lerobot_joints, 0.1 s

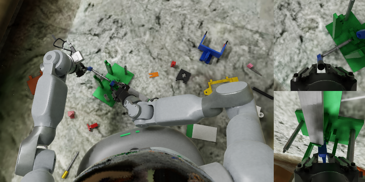R joints -20 66 -72 82 -130 10 -42, 452 47 114, 69 34 -63, -64 70 -32, 24. L joints 34 -73 -6 -64 46 27 65, 556 167 117, 23 -18 -96, -94 -31 -17, 19. Camera 115 -5 1261, 24 -5 -97, -20 -98 0
{"right_j1.pos": -20.4, "right_j2.pos": 66.0, "right_j3.pos": -72.3, "right_j4.pos": 82.2, "right_j5.pos": -129.7, "right_j6.pos": 10.2, "right_j7.pos": -42.0, "right_grip.pos": 24, "left_j1.pos": 34.2, "left_j2.pos": -73.0, "left_j3.pos": -6.0, "left_j4.pos": -63.8, "left_j5.pos": 46.4, "left_j6.pos": 26.9, "left_j7.pos": 64.9, "left_grip.pos": 20}

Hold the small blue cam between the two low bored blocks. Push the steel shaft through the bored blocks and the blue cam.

{"right_j1.pos": -20.6, "right_j2.pos": 66.1, "right_j3.pos": -72.2, "right_j4.pos": 81.7, "right_j5.pos": -129.9, "right_j6.pos": 9.9, "right_j7.pos": -42.2, "right_grip.pos": 0, "left_j1.pos": 34.2, "left_j2.pos": -73.0, "left_j3.pos": -6.0, "left_j4.pos": -63.8, "left_j5.pos": 46.4, "left_j6.pos": 26.9, "left_j7.pos": 64.9, "left_grip.pos": 0}
